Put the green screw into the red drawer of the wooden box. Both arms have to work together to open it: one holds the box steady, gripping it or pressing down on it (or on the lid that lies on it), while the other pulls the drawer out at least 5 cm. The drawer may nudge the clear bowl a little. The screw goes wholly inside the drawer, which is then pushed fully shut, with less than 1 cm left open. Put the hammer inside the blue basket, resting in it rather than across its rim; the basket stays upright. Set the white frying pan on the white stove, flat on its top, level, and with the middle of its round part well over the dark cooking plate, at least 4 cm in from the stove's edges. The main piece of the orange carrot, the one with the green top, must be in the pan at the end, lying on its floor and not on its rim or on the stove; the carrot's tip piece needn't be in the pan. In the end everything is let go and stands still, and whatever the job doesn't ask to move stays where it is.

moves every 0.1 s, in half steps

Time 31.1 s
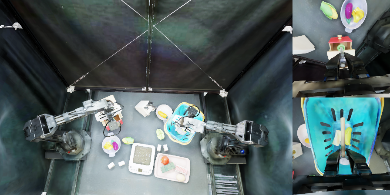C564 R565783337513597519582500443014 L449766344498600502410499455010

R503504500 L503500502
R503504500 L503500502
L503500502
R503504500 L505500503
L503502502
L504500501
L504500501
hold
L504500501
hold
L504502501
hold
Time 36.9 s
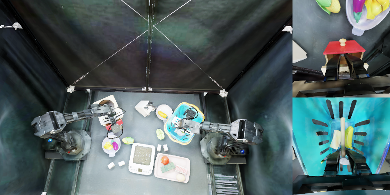C564 R565793337514597519582499442014 L450790347500600502411501455010

R500508500 L489512495
R498510499 L487510494
R498512499 L489508495
R500514500 L489508495
R500516500 L489508495
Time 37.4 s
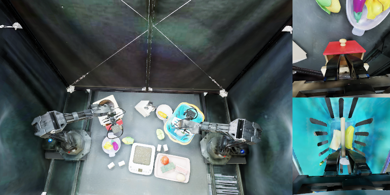C564 R565795337514597519582499442014 L450790347500600502411501455010

R500516500 L490508493
R500516500 L489510495
R500500500 L500500500500500500491
R500500500 L500500500
hold
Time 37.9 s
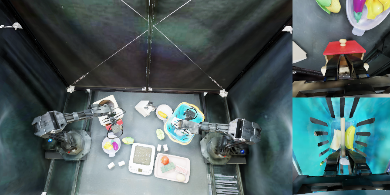C564 R565796338514597520582500442014 L450790347500600502411501455010

hold
hold
R497500500499500502517 L497500500500500500515
R498500499500500500517 L498500499500500500515
R500500500500500500514 L498500499500500500512
hold
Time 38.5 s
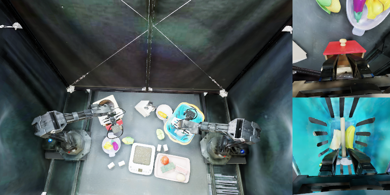C564 R565796338514597519582500442030 L450790347500600502411501455024

R497472500 L500484500
R500444500 L498468499
R494406501 L500450500
R490384503 L501436498
R485386514499496504500 L502432497
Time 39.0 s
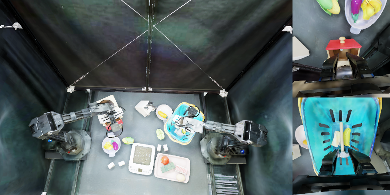C564 R566782337515597519582498443030 L450783347499600502411500455024

R478396524499490504500 L506434492503500500500
R473422535497478508500 L514456483513500506493
R472448537494466508500 L521476473522500510493
R469466541493460507500 L528490463527504514489
R466474545493460507500 L529500462529504515492
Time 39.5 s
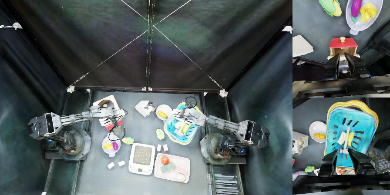C564 R561770344509598517593497463030 L453776343493599514412500453013

R463480550493460510500 L527508468529504515492
R459482552493458510500 L528510471529504515500
R458482553493458510500 L523516477530502516493
R459482555493460510500 L521520480530502516500
R461486553493460510500 L516526487530502516500
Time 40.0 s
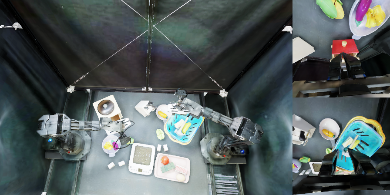C564 R554768354501599511600499497030 L457780338480592535412499452000

R461486553493458510500 L513532495530502516500
R463488552493458510500 L511536498530502516500
R466490549493460510500 L512538501529502515500
R470494547495460511500 L505530506525504513500
R470498547493458510500 L501522513522504510500
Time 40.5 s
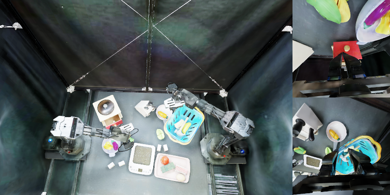C564 R548770364496600502595503531030 L459789339470580552412498452000

R472500547495458511500 L496510519513502506500
R475504546495460511500 L490502522507502505500
R477508543493460510500 L483496527
R479510541493458510500 L477498533
R482514539493458510500 L476496534
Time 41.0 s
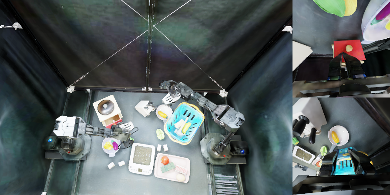C564 R545775372493599492579510560030 L457790343469578555412498452000

R484518537494460513500 L476494534
R486522537494460513500 L475492536
R489522536495458511500 L475492536
R490522535495462511500 L476492534
R491518528496468509500 L479492529
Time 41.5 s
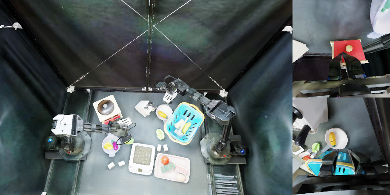C564 R545785378493598482555518581030 L454790350469578554412498452000

R490512525498474510500 L480492525
R490500518500484507500 L484494516
R492496519501488508500 L485492514
R491496516501486508500 L486494512
R492494519501488508500 L488492514
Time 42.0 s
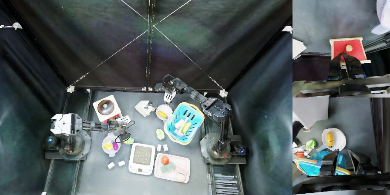C564 R545789380495598479544522587030 L452790353469578554412498452000

R490494518501488508500 L486494512
R490494515501488508500 L488492514
R490494515501488508500 L488492514
R490490515501490508500 L486494512
R489486512501494508500 L487494508
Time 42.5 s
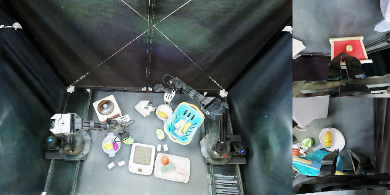C564 R545792381496597476536524590030 L452790354469578554412498453000

R489482512503498507500 L487494508
R490480510503498507500 L489494509
R490478510504498508500 L487494508
R489480509504500508500 L490494508
R490478510504500508500 L491496506
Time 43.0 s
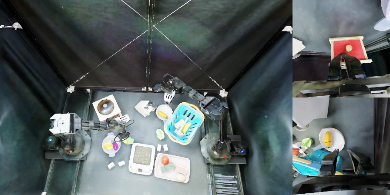C564 R545793382496597476535524590030 L451790355470578555412499453000

R490480508504500508500 L491496506
R491480509504500508500 L493494507
R491480509504500508500 L491494506
R491480509503500507500 L494494505
R491478509503500507500 L491496506
R491478509504500508500 L491496506
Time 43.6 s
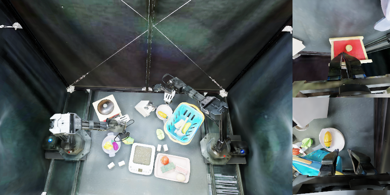C564 R545793382496597476535524590030 L451790355470578555412499453000

R491480509504500508500 L492496504
R491478509504498508500 L492496504
R491478509504498508500 L491496506
R491478509505500506500 L491496506
R491480506503500507500 L493494507
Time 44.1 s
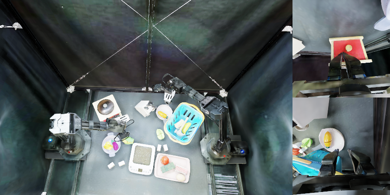C564 R545793382495597476535524590030 L451790355470578555412499453000

R490478508503500507500 L494496505
R491478506503500507500 L495496504
R491478509505500506500 L495496504
R490480510505500506500 L493498503
R490480508504500508500 L493498503
R490478508504500508500 L493498503
R490478508504500508500 L495496504
R490478508504500508500 L493496503
R491478506503500507500 L493496503
R491484506503500507500 L501480491
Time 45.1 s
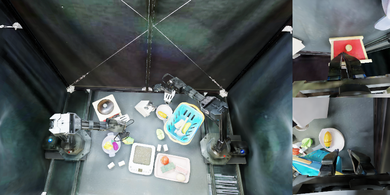C564 R545793382495597476535524590030 L451790355469578555412498453000

R490490508504500508500 L509464477
R490498508505500506500 L509452452498498496500
R490506503504500505500 L508448432493500493500
R493504500 L508460447494502491500
R493502500 L491478443486498488500
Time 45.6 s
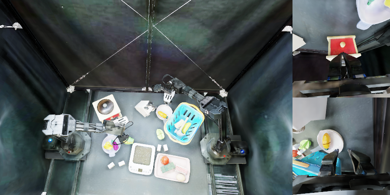C564 R544795383495597477536523590030 L450782347469580551413499450000

R492506497 L471490436480494483500
R493504500501498506500 L470496442480494486500
R491506499501498506500 L464490440479494485514
R491506496501496506500 L457484436476492486510
R490502498501498506500 L461484444479494488507
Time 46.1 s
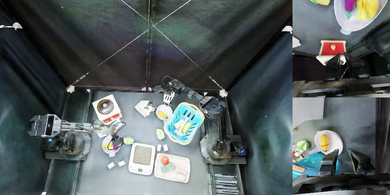C564 R544799382495597477535524591030 L442778336476590536417501444011

R490504498 L460480445478494487513
R491504496 L459476447478496487513
R489506495 L461474448479496488507
R490498498502496504500 L475486466487498494500
R490496498502496504500 L479490471488498496514
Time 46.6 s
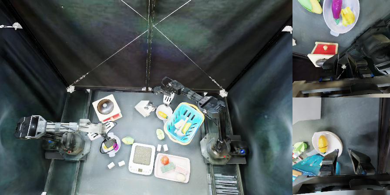C564 R544802382495597476536524590030 L435773328484596524420501440023

R488494496504496505500 L482490470488500496514
R490494498503498507500 L479490471488500496507
R490492500503498507500 L483494476490500498500
R490492498 L488496479491500499500
R491492499 L488498482493498500500
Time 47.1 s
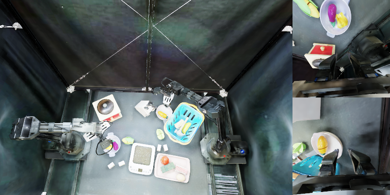C564 R544804382494597477535524591030 L431770324488598517421501438036

R491492499 L490498483493498500500
R491492499 L490498483493500500500
R491490499 L489498485493498500500
R488490499 L490500486
R490488498 L497502490
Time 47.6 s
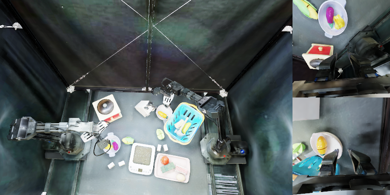C564 R544805382494597477535524591030 L429768322490599513422500437036

R490488498 L499504492
R491488499 L500504493
R490486500 L502506494
R491486499 L502506494
R490486498 L502506494
R488486499 L501506496
R490486500 L501506496
R490486500 L501506496
R490486500 L500506493
R488486499 L500506493
R488486499 L501506496
R490486500 L501504496
R490486500 L501506496
R490486500 L501504496
R491486499 L502506494
R488486499 L501506496
R491486499 L501504496
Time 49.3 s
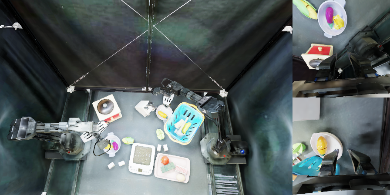C564 R544805382494597477535524591030 L429768321489599513422500437036

R493486500 L501506496
R493486500 L501504496
R493486500 L501504496
R493486500 L502504494
R493486500 L502504494
R493488500 L502504494
R493488500 L501504496
R493486500503498502470 L501504496
R493488500503498502470 L502504497
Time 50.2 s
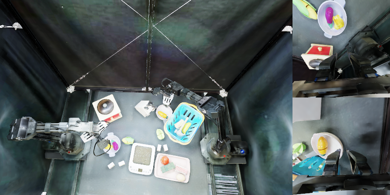C564 R543805381494597477534524591011 L429768321489599512422499437036

R496488502503500502483 L501504496
R498488503 L501504496
R498490503 L501504496
R499490502 L501504496
R500474517502510501496 L500502497
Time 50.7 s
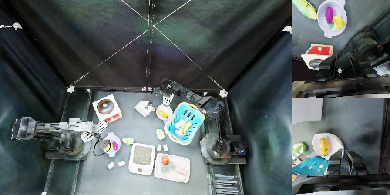C564 R543804381494597477535524591005 L429768321489599512422499437036

R501456533502520501496 L501502496
R506432551503534502496 L501504496
R509416565505544503496 L502504497
R513402558505544503497 L501504496
R516396548505542503497 L501504496
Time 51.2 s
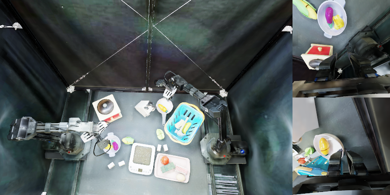C564 R545793389490597478557524579004 L429768321489599512422499437036

R517380521504528505497 L500502497
R520368502505516506497 L501502496
R524366480507510505497 L501504496
R521370466507508505497 L502502497
R508388440505504503497 L501504496
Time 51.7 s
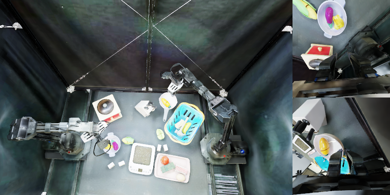C564 R550768385486597481565524572004 L429768321489599512422499437036

R497408417 L501502496
R475446410502496501497 L501502496
R462476415502492501497 L501504496
R461494419499490502497 L502502497
R474496453500494503497 L501504496
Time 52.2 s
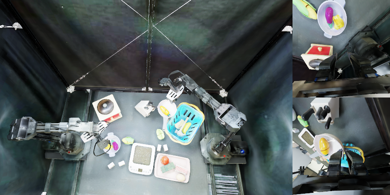C564 R545760368487597481561523576004 L429768321489599512422499437036

R473502454499494502497 L502502497
R468508448500494500497 L501504496
R458510434502494501497 L502502497
R466504452502494501497 L502502497
R467506453502494501497 L502502497
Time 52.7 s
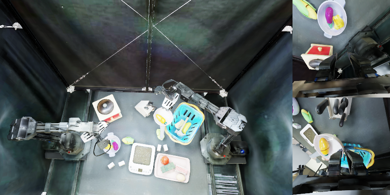C564 R538762356488597480556523579004 L429768321489599512422499437036

R467510450502496501497 L501504496
R459514437502494501497 L501504496
R470508452500494503497
R469510454500494503497
R466514452502494501497
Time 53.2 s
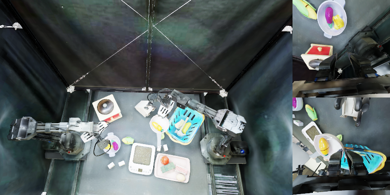C564 R531765345489597479552523582004 L429768321489599512422499437036

R457520436502492501497 L501502496
R468516451500494500497
R471522455498496499497
R466526454500496500497
R456532440500492500497
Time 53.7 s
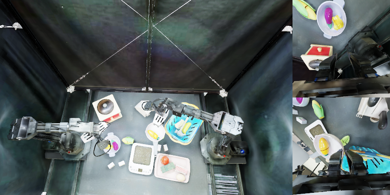C564 R525768335489597479548523584004 L429768321488599512422499437036

R467524453500494500497
R469528454500494500497
R464530453500496500497
R457536443500494500497
R468526455500494500497
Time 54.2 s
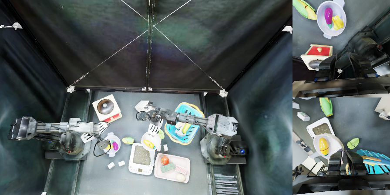C564 R517775321492597478542523588004 L429769321488599512422498437036

R464524460500494503497
R458528456500494503497
R452532450500494503497
R461520458
R467516467500496503497
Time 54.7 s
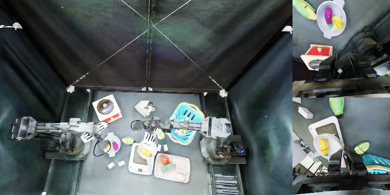C564 R511782312494597478537523590004 L429769321488599512422498437036

R470516474
R468514475500498503497
R472512478
R474508482500498503497
R478504487
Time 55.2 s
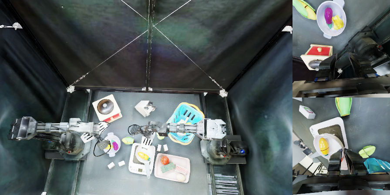C564 R508786307495597478535523591004 L429769321488599512422498437036

R479502488
R481504489499500504497
R480504491
R478502490499498504497
R481500492
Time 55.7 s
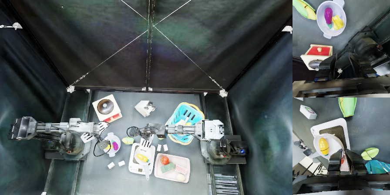C564 R506788305495597477534523591004 L429769321488599512422498437036

R486496495
R487494498
R488492499
R489494502
R488492499
R487494501
R487492501
R488492499
R488492499
R487492501
R489492502
R488492499
R490492500
R489492502
R488492499
R488492499
R489492502
R488492499
R487492501
R489492502
R490492500
R490492500
R488494499
R490494500
R489494502
R488498499
R490502500
R490506500
R491510499
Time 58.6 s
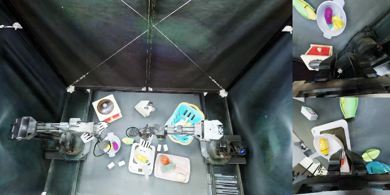C564 R505789304494597477534524591004 L429769321488599512422498437036

R496512499
R497512500
R498516499
R497512500
R497514500
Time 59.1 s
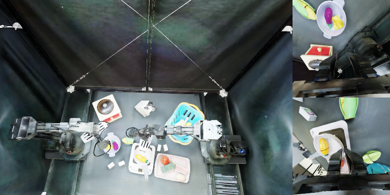C564 R504791304493597477534524591004 L429769321488599512422498437036

R500518500
R498514499
R498514499
R497514498
R497512500
